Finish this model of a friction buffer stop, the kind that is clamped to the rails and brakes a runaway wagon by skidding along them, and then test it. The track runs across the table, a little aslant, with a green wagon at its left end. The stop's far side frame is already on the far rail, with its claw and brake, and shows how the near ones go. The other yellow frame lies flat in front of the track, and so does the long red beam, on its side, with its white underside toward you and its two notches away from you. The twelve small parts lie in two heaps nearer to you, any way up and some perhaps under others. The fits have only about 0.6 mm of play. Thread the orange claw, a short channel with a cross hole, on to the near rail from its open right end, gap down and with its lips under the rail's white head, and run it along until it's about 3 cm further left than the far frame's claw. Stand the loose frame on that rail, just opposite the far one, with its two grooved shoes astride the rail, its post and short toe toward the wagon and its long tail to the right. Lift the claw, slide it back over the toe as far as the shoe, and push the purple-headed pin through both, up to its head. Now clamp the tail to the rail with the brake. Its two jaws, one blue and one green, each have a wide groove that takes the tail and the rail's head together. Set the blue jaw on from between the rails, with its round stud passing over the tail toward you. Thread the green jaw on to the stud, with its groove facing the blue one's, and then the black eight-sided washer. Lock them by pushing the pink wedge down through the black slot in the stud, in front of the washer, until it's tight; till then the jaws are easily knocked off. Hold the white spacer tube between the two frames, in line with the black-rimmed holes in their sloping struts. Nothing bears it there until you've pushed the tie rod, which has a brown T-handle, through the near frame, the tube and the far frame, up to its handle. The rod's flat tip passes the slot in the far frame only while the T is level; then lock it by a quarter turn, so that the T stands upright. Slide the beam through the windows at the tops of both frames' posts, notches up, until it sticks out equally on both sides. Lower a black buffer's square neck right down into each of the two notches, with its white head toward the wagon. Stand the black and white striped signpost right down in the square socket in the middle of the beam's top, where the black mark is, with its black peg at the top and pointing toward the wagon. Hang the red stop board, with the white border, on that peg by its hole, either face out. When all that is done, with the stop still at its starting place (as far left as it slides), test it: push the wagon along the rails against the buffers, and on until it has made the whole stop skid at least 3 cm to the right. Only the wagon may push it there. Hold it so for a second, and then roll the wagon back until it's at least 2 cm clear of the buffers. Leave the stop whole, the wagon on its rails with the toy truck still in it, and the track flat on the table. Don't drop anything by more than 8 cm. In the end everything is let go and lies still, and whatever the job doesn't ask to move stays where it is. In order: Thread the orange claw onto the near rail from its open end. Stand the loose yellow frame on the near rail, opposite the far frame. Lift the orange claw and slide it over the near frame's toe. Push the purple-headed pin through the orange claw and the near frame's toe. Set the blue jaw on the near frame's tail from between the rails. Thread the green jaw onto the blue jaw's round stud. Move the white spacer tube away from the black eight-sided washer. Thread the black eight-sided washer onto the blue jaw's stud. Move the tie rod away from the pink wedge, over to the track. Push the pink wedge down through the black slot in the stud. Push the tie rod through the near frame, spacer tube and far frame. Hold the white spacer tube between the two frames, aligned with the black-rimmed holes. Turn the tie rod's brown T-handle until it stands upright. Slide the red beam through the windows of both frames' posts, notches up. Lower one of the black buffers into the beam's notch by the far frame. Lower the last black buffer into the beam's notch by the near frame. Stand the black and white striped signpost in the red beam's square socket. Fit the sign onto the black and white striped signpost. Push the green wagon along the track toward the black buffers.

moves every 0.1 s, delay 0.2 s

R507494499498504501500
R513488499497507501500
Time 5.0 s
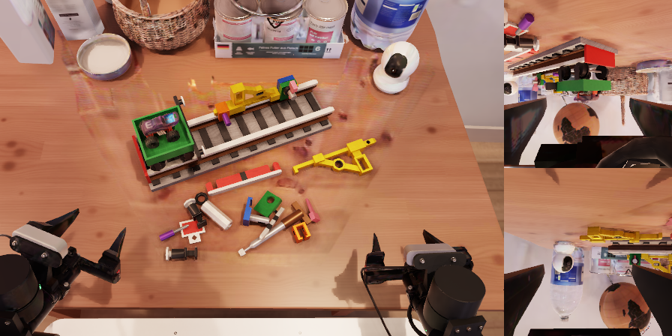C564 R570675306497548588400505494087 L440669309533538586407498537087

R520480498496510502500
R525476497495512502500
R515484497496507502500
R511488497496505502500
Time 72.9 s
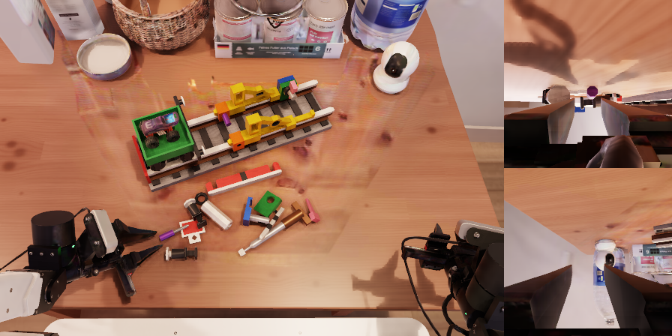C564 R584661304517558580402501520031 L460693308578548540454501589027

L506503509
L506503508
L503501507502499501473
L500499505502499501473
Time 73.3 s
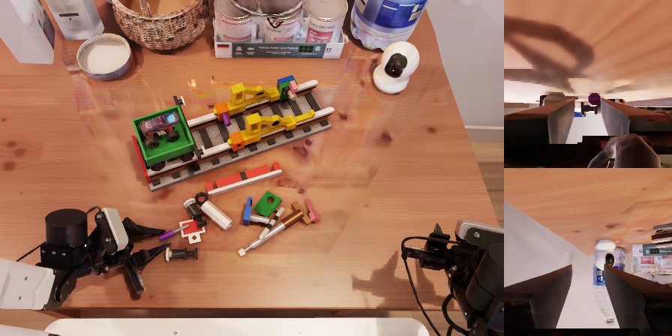C564 R584661304516558580402501520031 L463695309578548540454501589027

L499500504501499501487
L499500503501499501489
L499500503501499500489
L499500502501499500489
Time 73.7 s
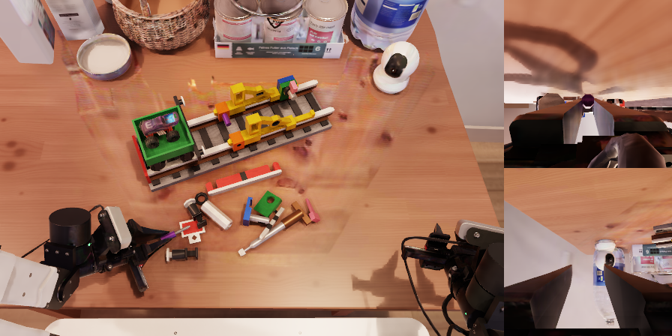C564 R584661304516558580402501520031 L464696310578548540454500589011

L499492502
L498485501
L499482500
L499482498
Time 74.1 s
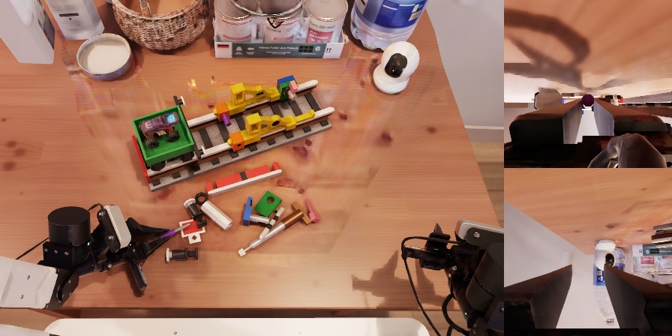C564 R584661304516558580402501520031 L464693311578547541453499589011

L500486498
L500490498
L500495498
L500498499
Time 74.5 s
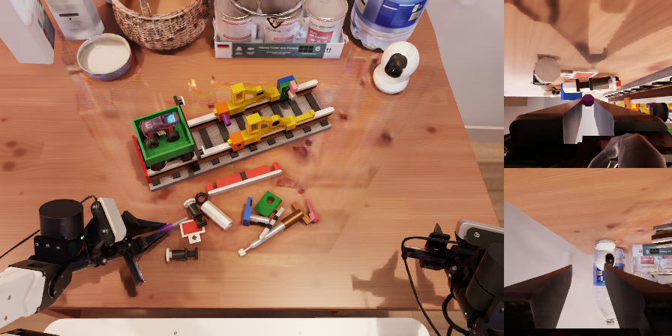C564 R584661304516558580402501520031 L464686311577548542453499588011

hold
hold
L500498501
hold
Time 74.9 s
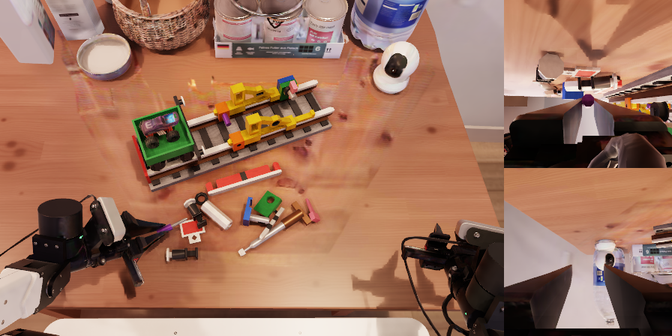C564 R584661304516558580402501520031 L464686310577548541453500588011

hold
hold
hold
hold
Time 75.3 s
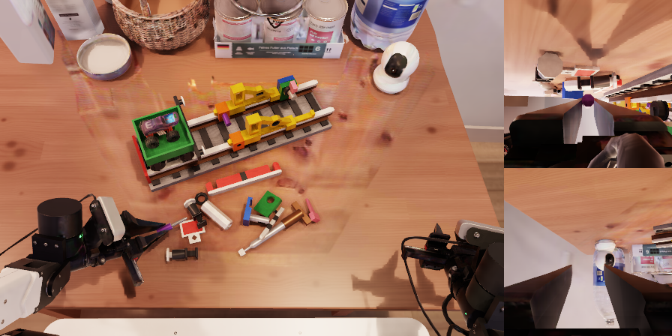C564 R584661304516558580402501520031 L464686311578548541453500588011

L503497501496498501490
L505495501492495502490
L505497503487491503490
L505500504483488504490
L506502505482486505490
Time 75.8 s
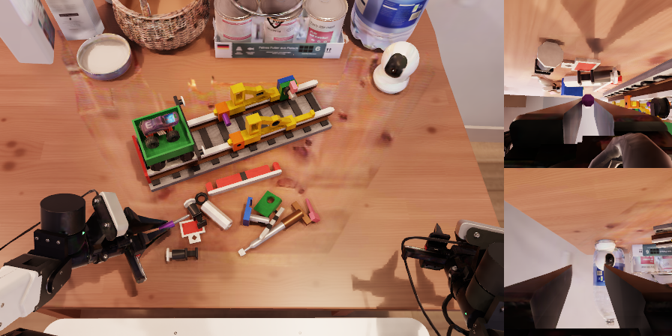C564 R584661304516558580402501520031 L465683311576551541451503587011

L506503505482485506490
L507503506483484507490
L507503507484484507490
L508504508485483508490
